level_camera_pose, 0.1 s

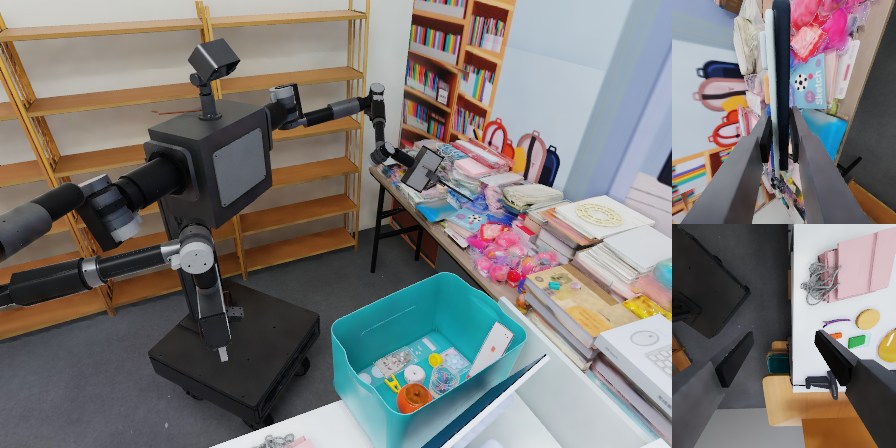R -242 696 564, 0 100 0, 34 0 -94, 54. L 411 745 1371, 79 57 22, -51 81 -28, 12. Base. Camera 997, 0 56 83, 100 0 0
R439674391500600500534500406054 L603686593579557522449581472012 B500500500

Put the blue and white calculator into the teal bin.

L601678581569569519439571464000
